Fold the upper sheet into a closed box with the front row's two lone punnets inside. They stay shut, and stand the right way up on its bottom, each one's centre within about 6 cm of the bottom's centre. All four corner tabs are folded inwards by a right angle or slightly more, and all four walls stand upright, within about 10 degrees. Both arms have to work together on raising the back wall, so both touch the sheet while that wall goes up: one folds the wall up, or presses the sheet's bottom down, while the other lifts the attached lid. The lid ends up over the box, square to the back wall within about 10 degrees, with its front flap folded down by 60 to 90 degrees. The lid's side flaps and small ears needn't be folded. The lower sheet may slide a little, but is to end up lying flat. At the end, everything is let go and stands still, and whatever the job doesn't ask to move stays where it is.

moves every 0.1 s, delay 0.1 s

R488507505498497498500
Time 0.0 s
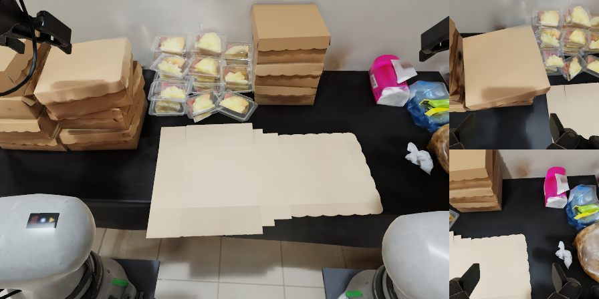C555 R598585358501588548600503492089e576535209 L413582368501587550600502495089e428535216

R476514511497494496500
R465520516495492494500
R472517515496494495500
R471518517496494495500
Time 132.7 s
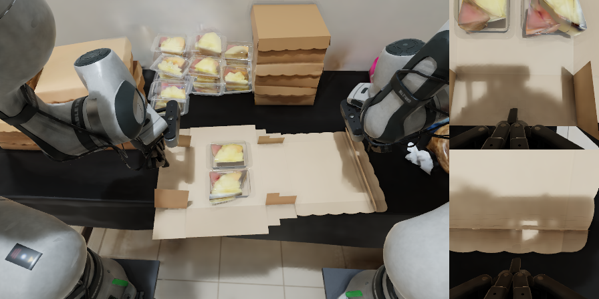C555 R604675372519598501495500600000e583516307 L453666356518598499505498400000e428508291

R492509501500501504500 L475521501502502496500
R493510501500500504500 L476523502502501496500
R495510501500500504500 L477522505502501497500
R496510501499500504500 L480520507
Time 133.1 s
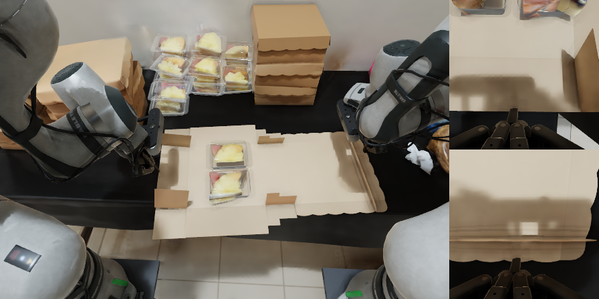C555 R601675372517599501497500600000e582516307 L446672354525597500505499400000e429510297

R498509501499500503500 L484516507501501499500
R499511501 L488514507
R499512502 L491513506
R498514502 L494512505
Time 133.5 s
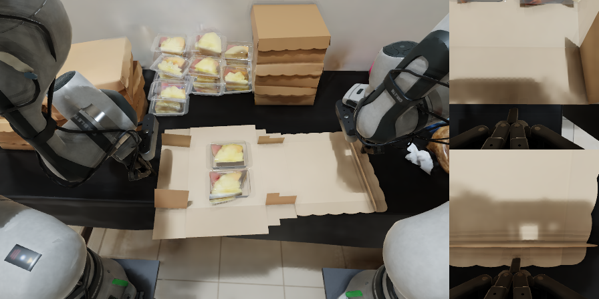C555 R600676372516599501497500600000e583517308 L443676354526596500504499400000e431512303

R498514502 L496511505
R498514502 L497511504
R498513503 L498511504
R498511503 L499509503
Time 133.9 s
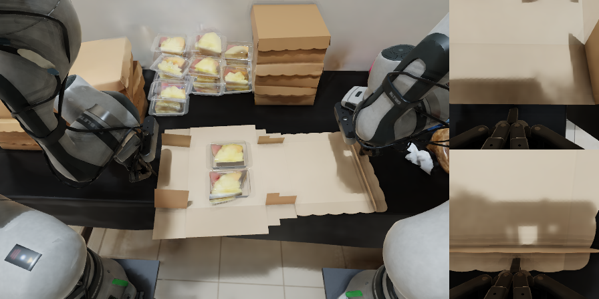C555 R599678371515599501497500600000e583518309 L443679355527596501504499400000e432513307

R498510504 L499507503
R498509504 L497505503
R499508504 L496503503
R499507505 L496502502
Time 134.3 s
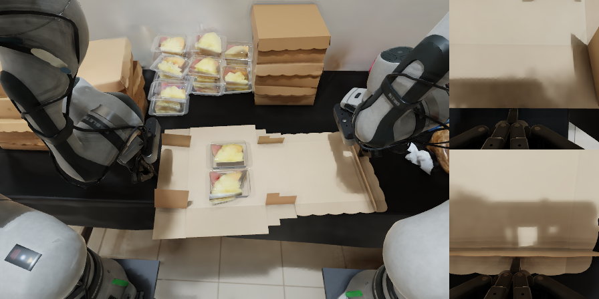C555 R599679371515599501496500600000e583518310 L444680355527596500504499400000e433514309

R499507505 L496502502
R499507505 L495501502
R500507505 L495501502
R500505504 L497501501
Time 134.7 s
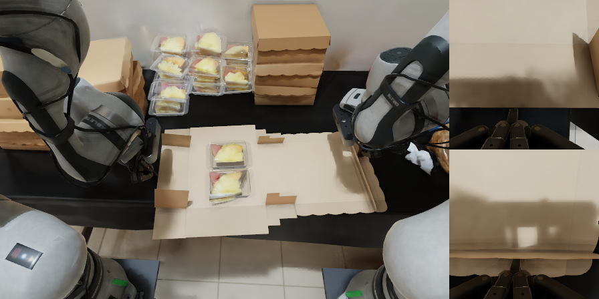C555 R598680371514599500496500600000e583518311 L443681356527596501504499400000e433515310

R500503503
R500501502
hold
hold
